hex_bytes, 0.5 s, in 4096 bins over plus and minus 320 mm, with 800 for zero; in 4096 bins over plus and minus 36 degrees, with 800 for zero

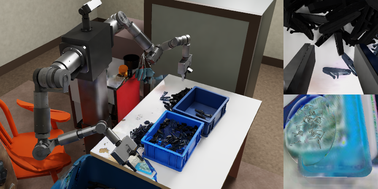R -21 1313 1224, 67 67 -33, -45 0 -89, 80. L 297 1149 1881, 1 100 0, -46 0 -89, 28. Camera 1332, 0 56 83, 100 0 0

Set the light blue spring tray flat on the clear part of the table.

7FB7FF808800800800026800800800800800800A23
